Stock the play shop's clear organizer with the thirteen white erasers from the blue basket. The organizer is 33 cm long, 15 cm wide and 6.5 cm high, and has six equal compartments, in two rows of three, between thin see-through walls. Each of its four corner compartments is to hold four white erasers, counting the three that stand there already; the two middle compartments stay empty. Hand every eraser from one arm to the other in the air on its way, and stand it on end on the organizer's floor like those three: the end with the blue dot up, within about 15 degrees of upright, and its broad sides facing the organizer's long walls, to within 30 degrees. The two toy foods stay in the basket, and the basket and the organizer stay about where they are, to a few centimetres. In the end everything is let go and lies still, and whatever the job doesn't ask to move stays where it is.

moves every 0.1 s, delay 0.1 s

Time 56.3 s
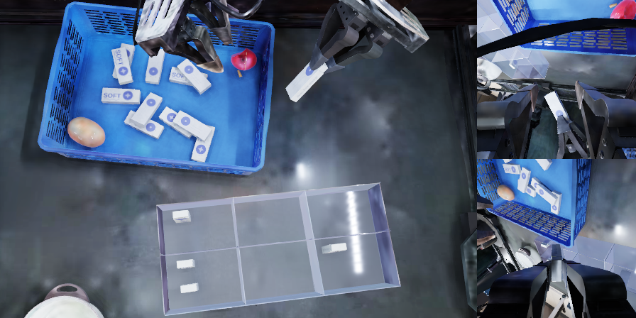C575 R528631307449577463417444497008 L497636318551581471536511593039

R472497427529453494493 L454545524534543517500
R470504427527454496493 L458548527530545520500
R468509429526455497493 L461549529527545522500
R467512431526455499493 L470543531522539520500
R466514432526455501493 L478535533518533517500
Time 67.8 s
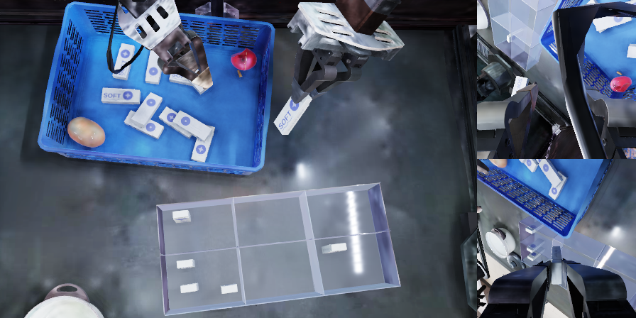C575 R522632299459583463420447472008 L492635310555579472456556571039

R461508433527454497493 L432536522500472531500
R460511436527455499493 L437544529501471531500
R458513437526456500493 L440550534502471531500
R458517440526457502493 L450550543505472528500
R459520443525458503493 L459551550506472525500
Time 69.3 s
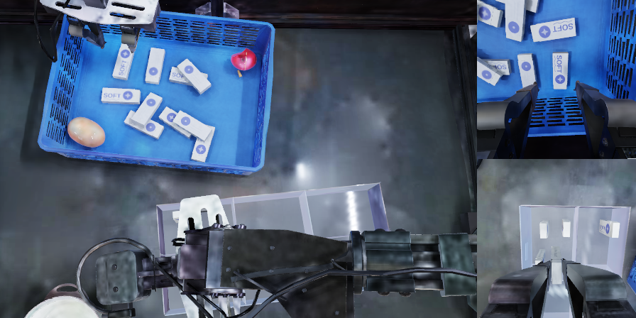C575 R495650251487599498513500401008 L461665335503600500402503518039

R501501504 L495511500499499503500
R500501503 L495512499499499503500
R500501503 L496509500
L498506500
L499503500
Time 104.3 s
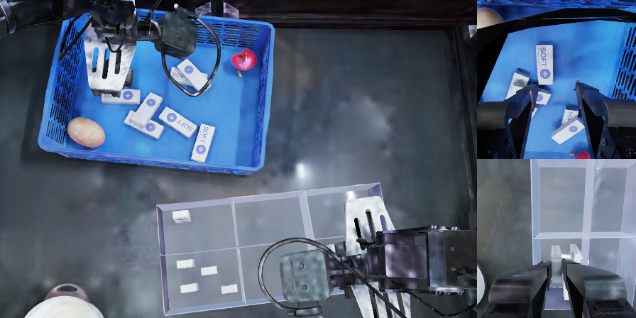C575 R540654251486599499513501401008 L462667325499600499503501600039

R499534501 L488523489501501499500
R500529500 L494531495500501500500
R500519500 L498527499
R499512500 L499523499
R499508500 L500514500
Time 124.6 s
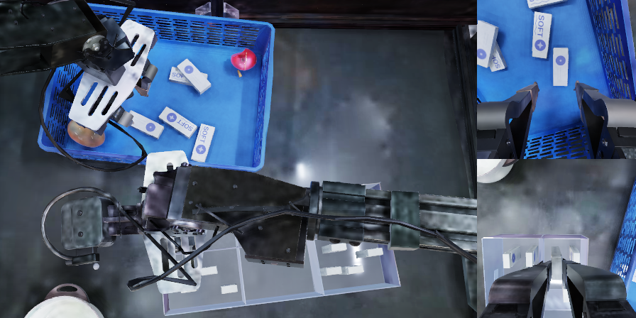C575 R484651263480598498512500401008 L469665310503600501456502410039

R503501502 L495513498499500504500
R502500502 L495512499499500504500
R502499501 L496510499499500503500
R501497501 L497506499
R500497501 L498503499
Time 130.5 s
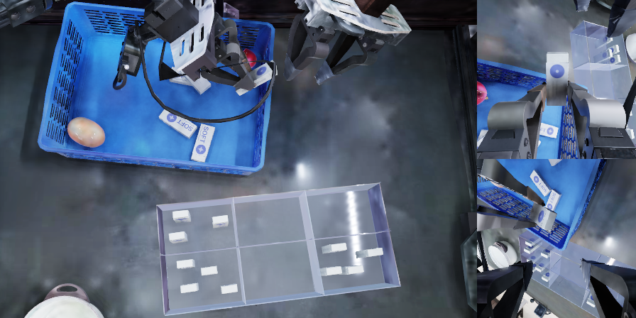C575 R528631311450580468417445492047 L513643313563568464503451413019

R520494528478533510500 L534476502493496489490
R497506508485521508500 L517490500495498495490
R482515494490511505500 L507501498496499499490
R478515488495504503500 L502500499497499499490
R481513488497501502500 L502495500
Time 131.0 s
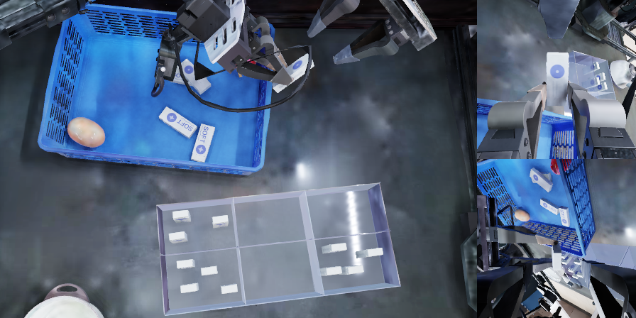C575 R532633320431567472428442537047 L523642313570559460501443418019

R487509492498500501483 L502492499
R492507495498500501483 L502493500
R495504497499499501489 L502492500
R496503498 L502493500
R497502498 L501493500
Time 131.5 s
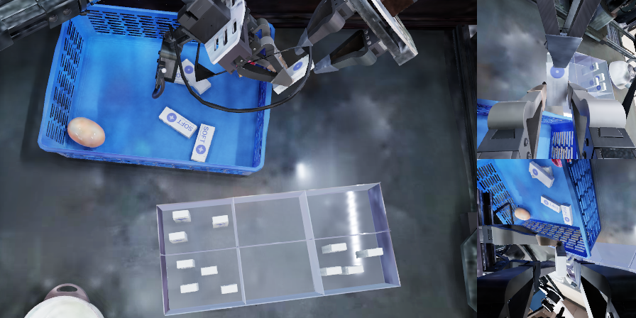C575 R528635317431566472429442539031 L523642313571558460501442419019

R497502499 L501494501
R497502498 L500495501
R497502498 L500495501
R498502499 L500495501
L500496501
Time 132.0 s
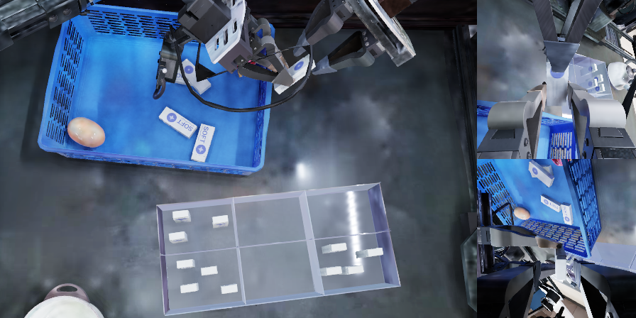C575 R527636317431566471429442538031 L524642313571558460501442419019

L500496501
L500496501
L500496501
L500496501
L500497501
hold
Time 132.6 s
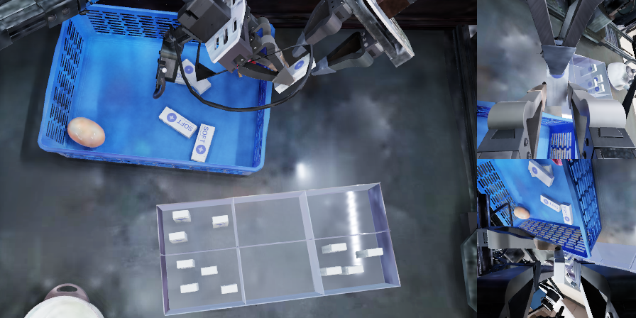C575 R527636317430566471429441538031 L524641313571558460501442419019

hold
hold
hold
R500499500500501500470
R500499500500500500470
R500500500500500500483
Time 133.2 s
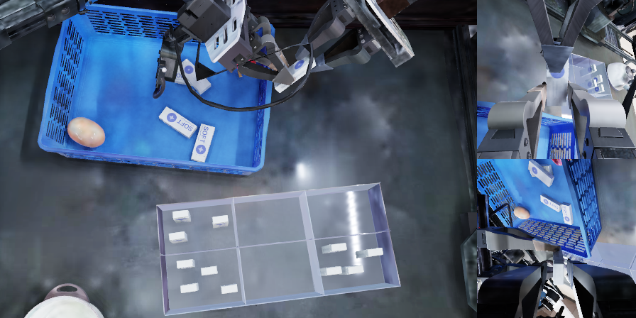C575 R527636317431566471428442539009 L523641313571558460501442419019

R500499499500500500492
R500499500500500500493
R500499499500500500493
L500500500500500500521
L501500500500500500521
L500500500500500500518
hold
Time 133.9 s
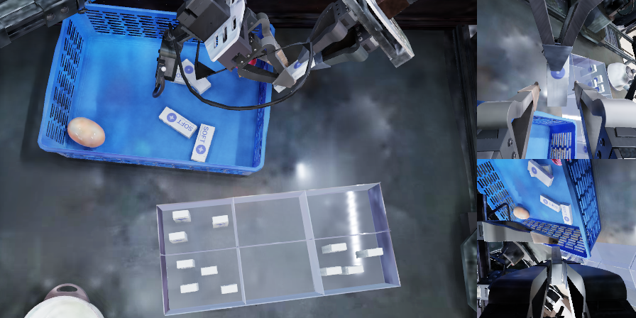C575 R527636317431566471428442538008 L523640313571558460501442419039

hold
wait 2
L496492505
L491485510501499499500
R507493507502499500493 L482482511502499500500
R513486512504498499493 L476483510503500501500
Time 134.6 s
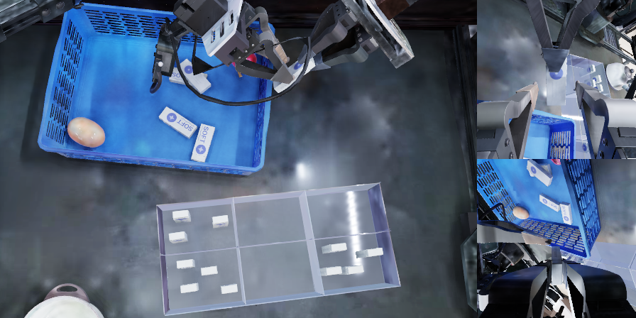C575 R527637316431566470428442538008 L521636315572557461501443418039

R507483502512485497493 L467492502507504505500
R499483490519472495493 L461500496510508508500
R481488468526459494493 L456510492517515512500
R467494451530451493493 L454520491522520516500
R456502441532447494493 L456531495526523520500
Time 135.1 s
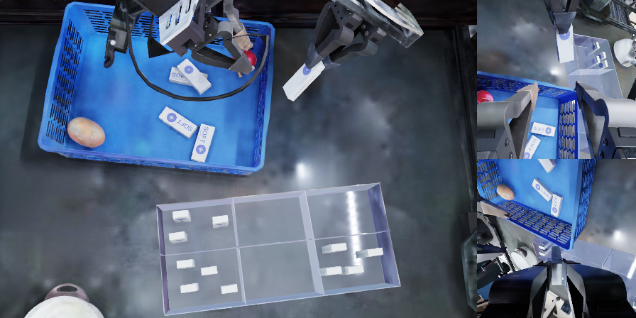C575 R526631308450579464418443488008 L506634315559573465493461408039

R451506437533446495493 L459537499527525521500
R447513437532446496493 L465548500527527523500
R445516438532447497493 L469556502526528525500
R445521441531448499493 L476555503523526524500
R446524443530449500493 L481555504520524523500
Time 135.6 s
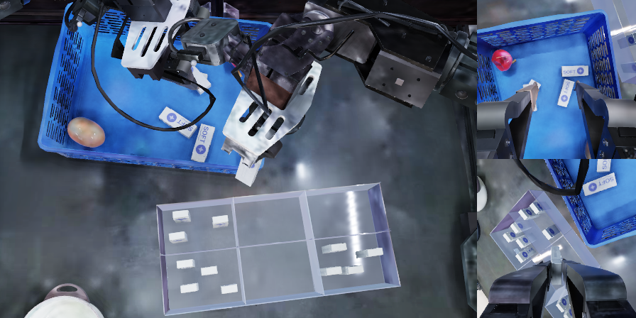C575 R505636279481596478462472412008 L492649317523596485464493407039

R456526456527456501493 L489546507517519518500
R463526467523463502493 L495539509514516514500
R477525486515477502493 L496532505508510511500
R487524498509488502493 L496527500504507508500
R494519505505495500493 L496521497502504506500
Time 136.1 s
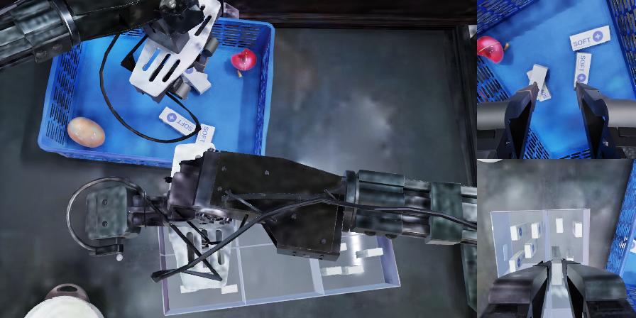C575 R492647264485599497511498401008 L489661319504600499447502415039

R500517504503498498493 L496518494500503505500
R501512502 L495517493499503505500
R499508501 L494517494499502505500
R498505502 L494516496499502505500
R498504501 L495515496499502504500
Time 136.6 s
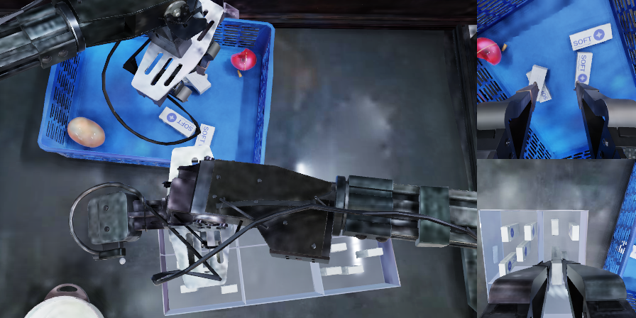C575 R492650265487599498512500401008 L490662319504600500446502416039

R498504500 L495515496499502504500
R498504501 L495514496499502504500
R498503500 L496511497500502503500
R498501500 L498507498
L499504499
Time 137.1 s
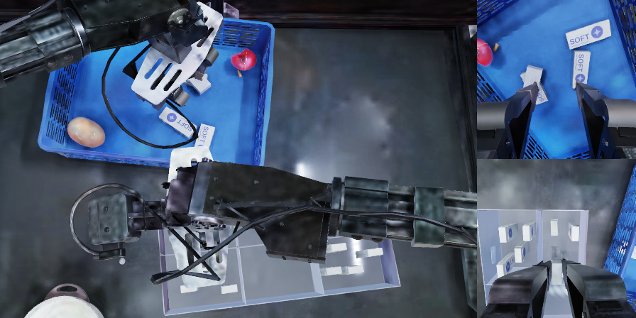C575 R492651265488599499512500401008 L489665318501600500445500416039

hold
hold
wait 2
R500505500 L497497494
R499512500 L494494489501500498500
R500525500 L490501483
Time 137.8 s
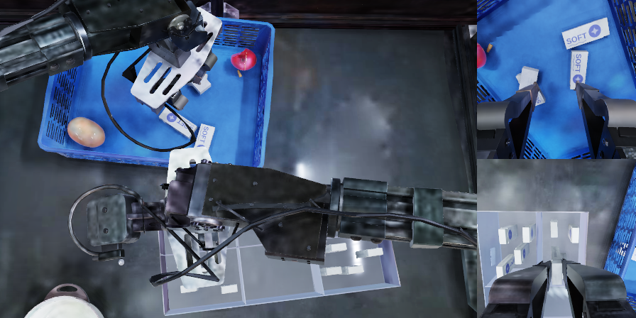C575 R492652265487599499512501401008 L487667316499600499445499417039

R502537500 L488507480501500497500
R503538500 L491522485500499499500
R504533500 L495531493
R504524500 L499526498
R504518500 L499522499
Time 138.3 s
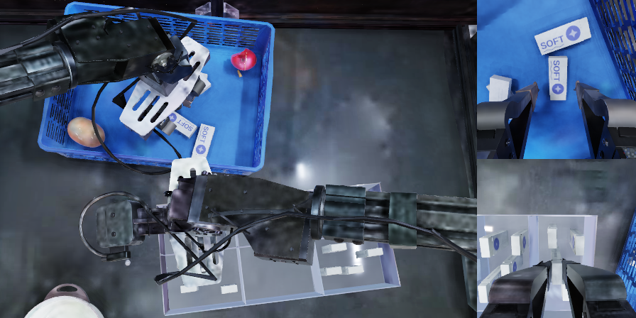C575 R491664265486599499512501401008 L484675310501600500444500417039

R504513499 L500514499
R504511499 L499510500
R504508499 L500505500
R504506499 L499503500
R504505499
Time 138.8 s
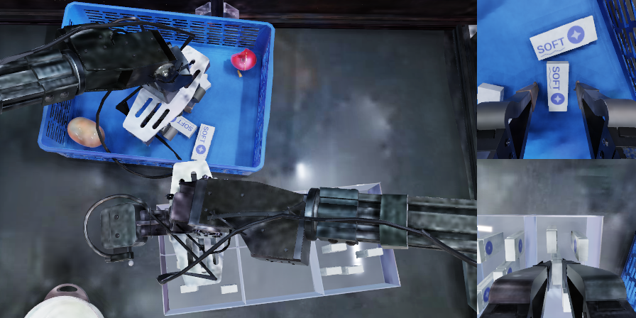C575 R491668265486599499512501401008 L484680310501600500444500417039

R504504499
R504504499
R504503499
R503502499
R502502500
hold
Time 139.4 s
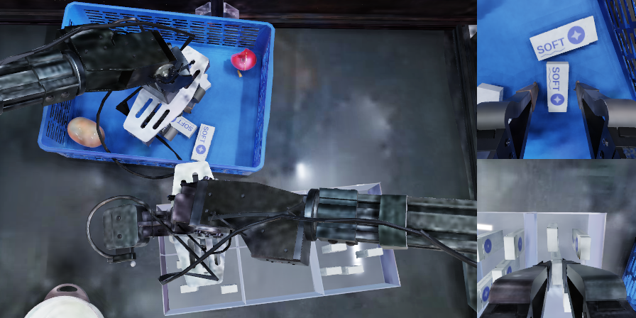C575 R492668265487599499512501401008 L484680310501600500444500417039

hold
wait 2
R500500500499500501514 L500500500500500501460
R500499500499500501511 L500500500500500501460
R500499501500500500508 L500499501500500501474
R499498501 L500499501500500500480
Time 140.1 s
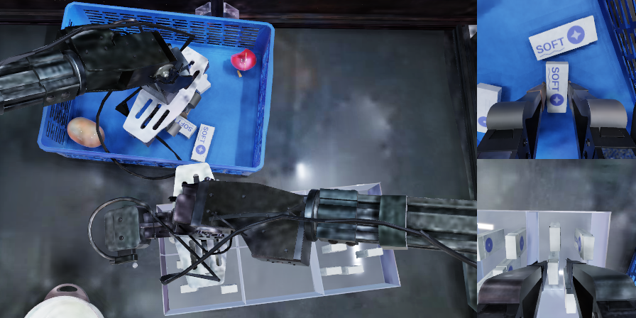C575 R492669264487599498513500401017 L483680310500600499445499417020

L502499500500500500481
R499498501 L502499500500500500481
R497486502500501502500 L504487502501500498490
R494474502501501504500 L507475504502500497490
R494457502501500504500 L506459506502501496490
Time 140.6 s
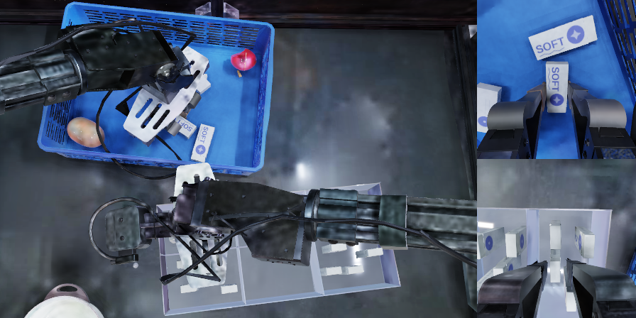C575 R492668264488599498513500401017 L483680310500600499445499417020

R495445501501500504500 L504446508502501496490
R509444514499503503500 L509454505497516492490
R522448528498505501500 L514467504494530488490
R535453546496510501500 L519473505493543482490
R545458556495515501500 L521473505494549477490
